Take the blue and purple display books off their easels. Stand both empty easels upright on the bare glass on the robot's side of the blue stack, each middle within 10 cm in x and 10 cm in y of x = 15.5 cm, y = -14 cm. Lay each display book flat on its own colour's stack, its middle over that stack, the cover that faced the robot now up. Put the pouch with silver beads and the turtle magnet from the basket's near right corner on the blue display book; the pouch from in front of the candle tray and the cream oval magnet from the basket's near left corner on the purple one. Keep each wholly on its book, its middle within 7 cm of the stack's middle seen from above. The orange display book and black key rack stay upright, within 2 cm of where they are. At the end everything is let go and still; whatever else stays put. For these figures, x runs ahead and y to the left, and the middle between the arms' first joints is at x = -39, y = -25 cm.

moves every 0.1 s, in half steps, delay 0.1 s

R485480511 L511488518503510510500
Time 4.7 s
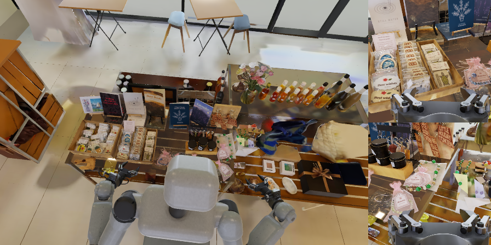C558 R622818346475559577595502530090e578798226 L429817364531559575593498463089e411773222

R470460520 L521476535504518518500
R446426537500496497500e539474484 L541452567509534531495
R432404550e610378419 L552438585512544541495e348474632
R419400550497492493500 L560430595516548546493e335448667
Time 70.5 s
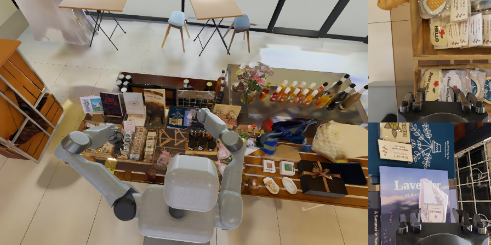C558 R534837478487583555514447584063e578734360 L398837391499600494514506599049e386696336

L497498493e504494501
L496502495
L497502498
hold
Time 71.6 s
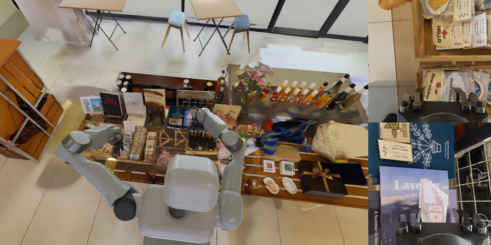C558 R534837478487583555514447584063e578734360 L398840390499600493514507599053e387697337

L504524501
L502520501
L500510503502500501494
L500502507502500501494
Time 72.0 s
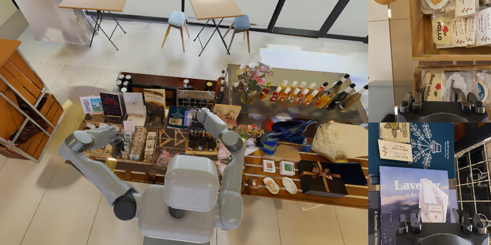C558 R534837478487583555514447584063e578734360 L398844390499600493513507599048e387700339

L501500508500500500490
L501500508500500500493
L500500507500500500495
L500500503
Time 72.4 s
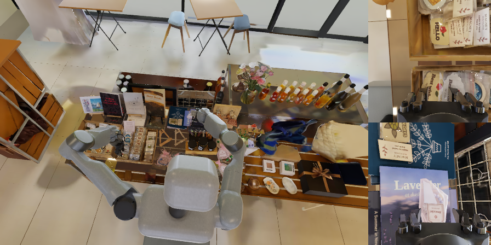C558 R534837478487583555514447584063e578734360 L398844391499600493513507599040e388700340

L500488503
L500476503
L494466501
L488464496
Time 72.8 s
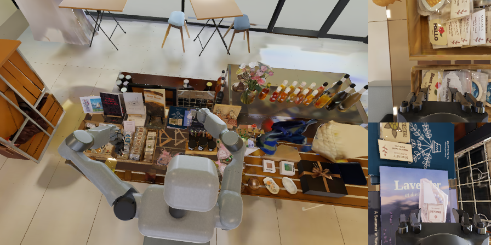C558 R534837478487583555514447584063e578734360 L398841392499600493513507599038e388699339

L491478496
L497492498
hold
hold
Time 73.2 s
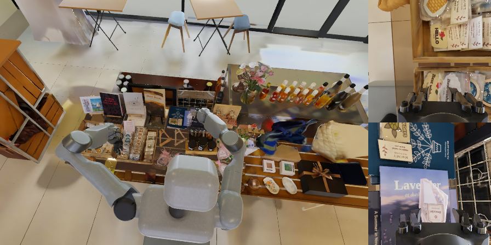C558 R534837478487583555514447584063e578734360 L397838392499600493513507599038e387697337

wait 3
L494516495500494500512
L490532490500488500512
L491538491500490500509
L498534496
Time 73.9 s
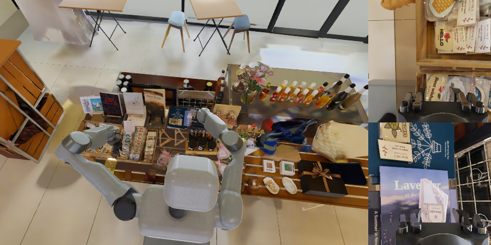C558 R534837478487583555514447584063e578734360 L396841390499600493509507599048e386698337

L502520504500500500488
L502508501500500500494
L502504501500500500488
L501504498500500500488
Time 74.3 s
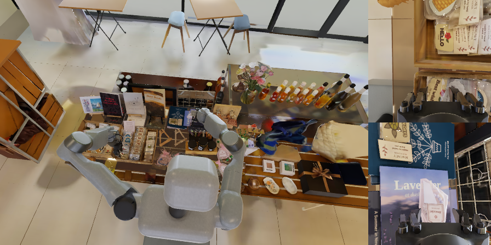C558 R534837478487583555514447584063e578734360 L395844390499600494508507599041e386701338

L501504498500500500489
L502504497500500500490
L501502498500500500494
L501502498498500499494
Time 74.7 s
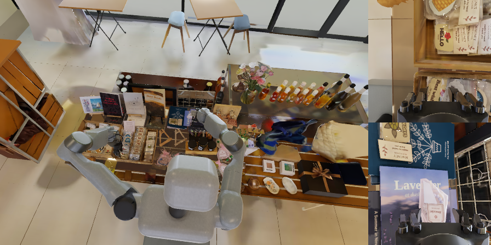C558 R534837478487583555514447584063e578734360 L395844390499600494508506599040e386701338

L500502497498500499494
L500502497500500500504
hold
hold
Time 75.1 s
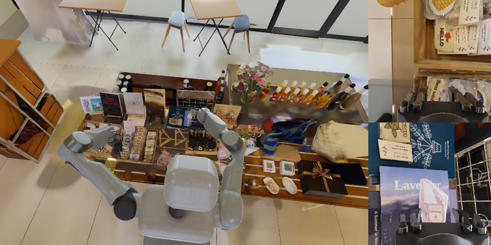C558 R534837478487583555514447584063e578734360 L395844390500600494508506599040e386701338

hold
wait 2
R504480488 L501476498
R505458476 L501450498
R507426463 L504416505
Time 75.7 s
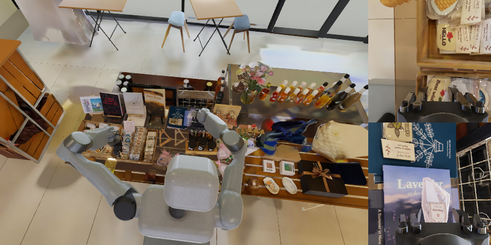C558 R535837476488583554514448584063e580731360 L396842389500600493508507599040e386699337

R509404457 L507398510
R506390450 L532396523504500498500
R502382447 L553402536508502496500
R497376443 L578408549510504493500
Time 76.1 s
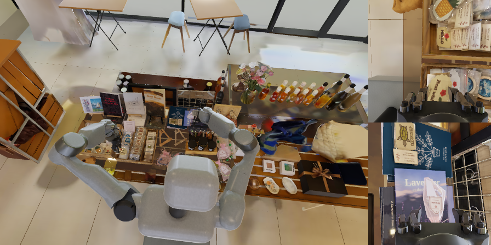C558 R536820466488584554514448584063e591718355 L399824391500600493508506599040e386689330

R492372443 L592412557510504493500e532454501
R495374439 L598414559510504493500e537456510
R496378438e529406447 L598416559512506494500
R511392434e532406439 L600428560510504493500
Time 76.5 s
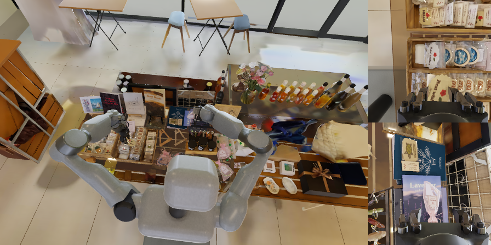C558 R535797454488583554514448584063e601703346 L417807401505600500510500600040e392681331

R528402431 L603438562510504493500
R549424419507500497500 L605456566513506492500
R557440411508500499500 L608470569514506491500
R572454404507500500500e570456390 L614486571513504489500
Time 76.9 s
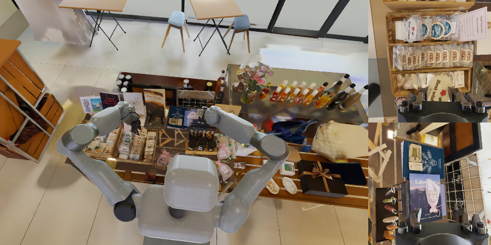C558 R541781439488582556513446583063e610690332 L438797413511599507513491599040e399678336

R579458402509502501500e566458378 L615494573513504489500
R587460400508502499500 L615498573513506489500
R583462399507502500500 L616498575514506491500e566512555
R578464403509502501500 L618498576514504491500e572514554
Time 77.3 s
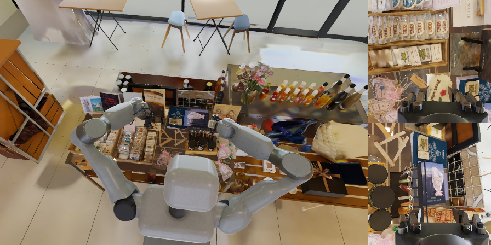C558 R557774420489580560513442580063e623685310 L461796427518597515515482597040e409681346

R571464408509502501500e555520357 L616500575513504492500
R549472432505500504500e528504390 L615500576513504489500
R535474459 L618498576513504489500
R519484481 L616502575513504489500
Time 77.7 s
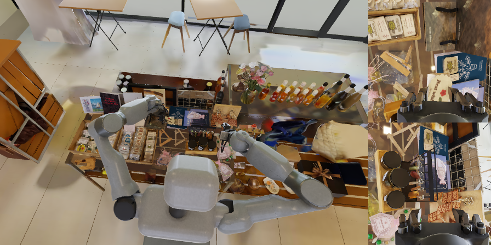C558 R569769404489578562513439578063e633688288 L484797441525594523516473595040e423685356

R503492492 L618506573514504491500
Re479458492 L606526565511504491500
Re470446493 L601544556507502493500
R506498499 L588572546
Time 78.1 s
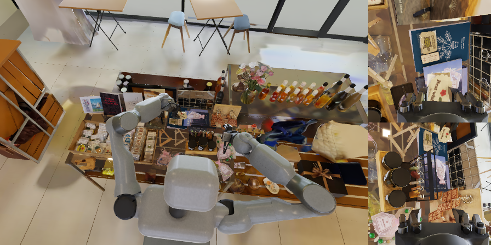C558 R570768403488577563514439578063e633687284 L506802454531591529517465592040e437695365

L583588538
Re471456496 L574596534e565606530
Re464444496 L571594532e562612520
R509498501 L551568525
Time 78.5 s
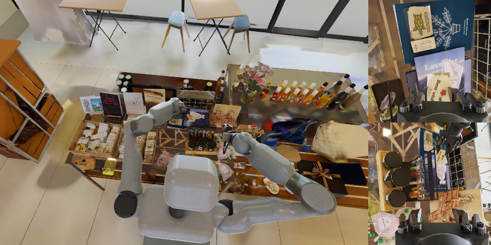C558 R570768403488577563514439578063e630682283 L522820460532590529517464592040e451712372

R503498502 L534542517
Re477468498 L514512515
Re477468498 L506500509
R504498501 L504494505
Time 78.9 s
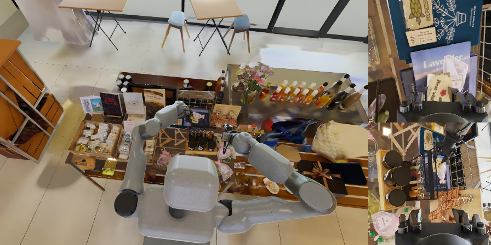C558 R570768403488577563513439578063e627677283 L527829462532590530516464592040e457723373

L505494504
L504496501
L504496501
L503496502
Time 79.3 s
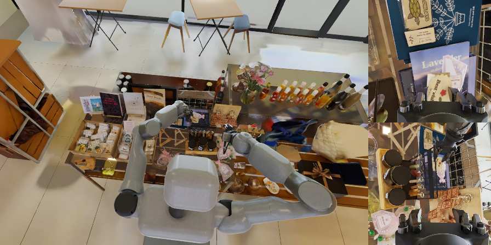C558 R570768403489577563513439578063e625675283 L528828463532590530516464592040e457723373

hold
hold
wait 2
L502518501
L502536504
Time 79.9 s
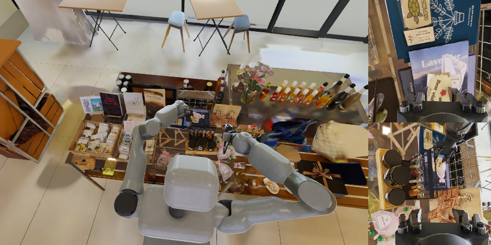C558 R570768403489577563513439578063e625675283 L528828463532590530517463592040e458724373

L500548503
L499548504
L497536508
L498526506e498534499
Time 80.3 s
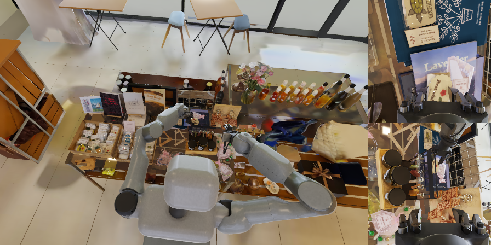C558 R570768403489577563513439578063e625675283 L529837463533590529517464592040e460730373

L496512505502500501516e490524500
L500506500500498497516
L496502502498498499512
L494502501
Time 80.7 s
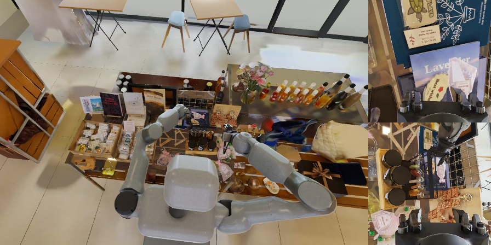C558 R570768403489577563513439578063e625675283 L529839464532590530517464592054e460734373

L496500502
hold
hold
L492478494
L487456488
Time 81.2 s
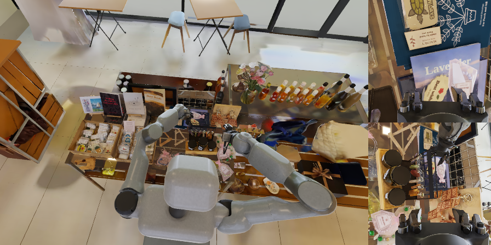C558 R570768403489577563513439578063e625675283 L529839463532590529517464592055e459733373

L476424482
L472408474
L465400467498496499500
L459400461497490500500e420418484
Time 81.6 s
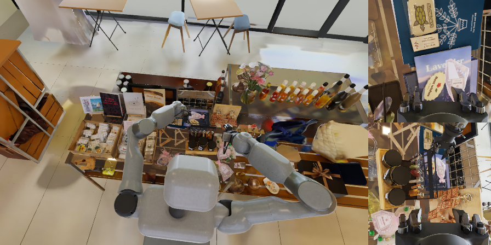C558 R570768403489577563513439578063e625675283 L523825460531590530516464592055e448720373

L453398456494486501500e420422477
L452394453493484500500
L456406441490480500500
L459422431490476500500
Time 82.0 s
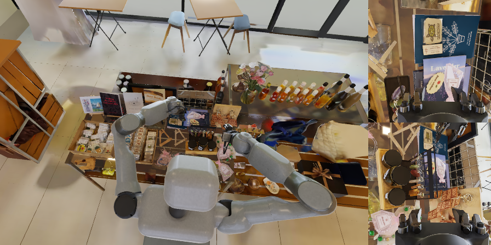C558 R570768403489577563513439578063e625675283 L512805452527592530505468595055e434704368

L473452408483460503509
L480472394478444504509
L494490375475440504515e536404464
L491500373476440505510e583366447
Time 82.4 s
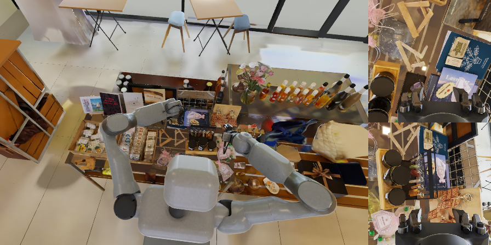C558 R570768403489577563513439578063e625675283 L507796434517595524473481594063e428693362

L475506368475432511514e609360435
L467508355471422513509e597384434
L467516355471416513514e587414445
L471526353468414514510e574440455
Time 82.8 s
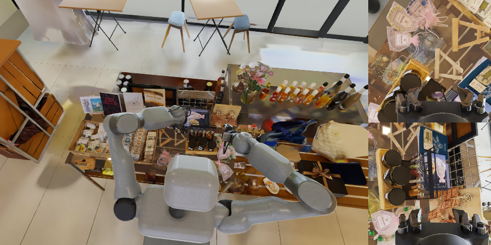C558 R570768403489577563513439578063e625675283 L507797412509599514440494579079e440675354

L477552365473432513509e553474482
L484570379480450510500e532502503
L497594409489480505500
L509606437
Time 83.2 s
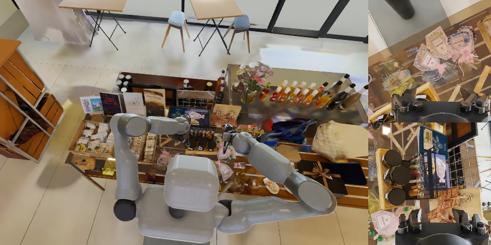C558 R570768403489577563513439578063e625675283 L505809389501600501413500550088e449674354

L513612448e494588563
L510610455e483606567
L513582465
L510552475
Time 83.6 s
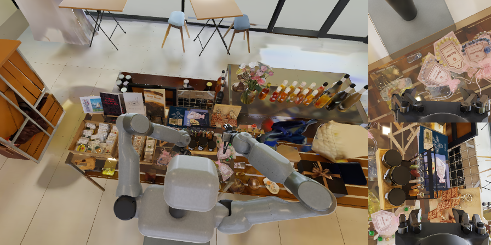C558 R570768403489577563513439578063e625675283 L507828381500600501414500550088e449686362

L505522494e484538518
L501508498e481528513
hold
hold
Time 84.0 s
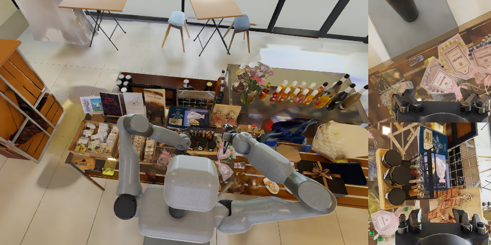C558 R570768403489577563513439578063e625675283 L508832379500600500414500551088e447693366

hold
hold
L497526500500504500500
L494550501500510500500
L492564497499512502500e477578528
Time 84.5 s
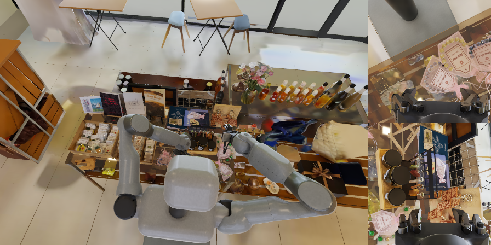C558 R570768403489577563513439578063e625675283 L508835380500600501415500553088e447695367

L494564498499512502500e468588527
L501554496
L501540498
L502522501500498500494e483538507
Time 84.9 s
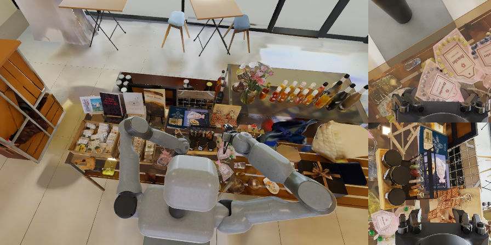C558 R570768403489577563513439578063e625675283 L507846380500600500419500558088e443708371

L500510500500500500494e475536504
L502502497500500497488
L503500500500500500488
L501500498500500500488
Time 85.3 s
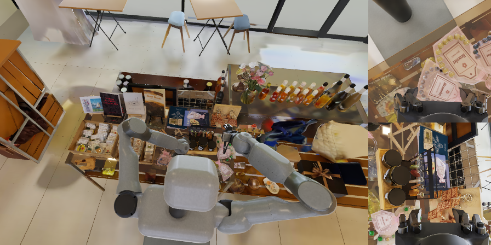C558 R570768403489577563513439578063e625675283 L506848380500600500419500558079e441713371

L501500498500500500488
L501500498500500500488
L501500498500500500488
L500500500500500500488
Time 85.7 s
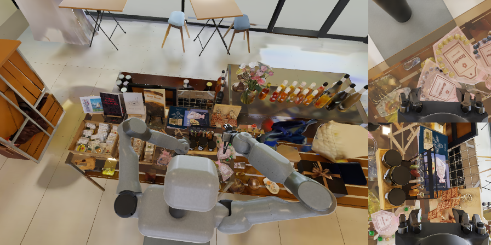C558 R570768403489577563513439578063e625675283 L507848380500600500419499558068e441713371

L500500500500500500494
L512496501500500500494
L526494502500500500494
L522458504500500500504
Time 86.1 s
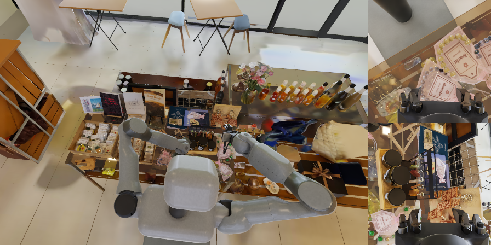C558 R570768403489577563513439578063e625675283 L508848380500600500418500558068e441713371

L508426503e470472490
L497398510e453454483
L494392508
L485386524506508499500
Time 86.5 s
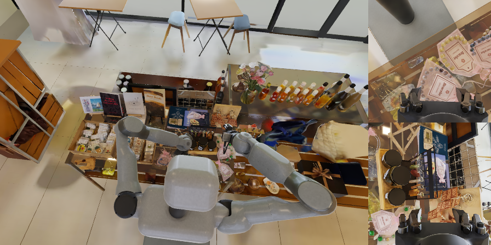C558 R570768403489577563513439578063e625675283 L509834380499600499418500558068e437707369

L473384540513516499500
L466388554516518499500
L467390560516520499500
L469410577516520499500e505392442
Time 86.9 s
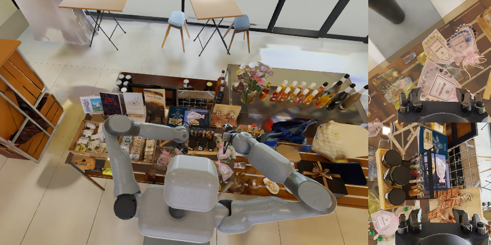C558 R570768403489577563513439578063e625675283 L504811388500600507425495566068e429692362

L474426587516522499500e549366432
L462448613521522505500
L464466625519520504500
L476488626516522502500e516500505
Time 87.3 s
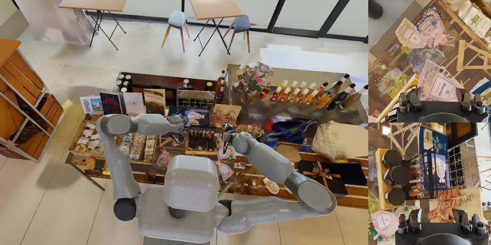C558 R570768403489577563513439578063e625675283 L499799406503598518438488578068e432676353

L480494634519522501500e522512514
L482498638519522501500
L481500635516522502500
L483502633517522500500e531528525
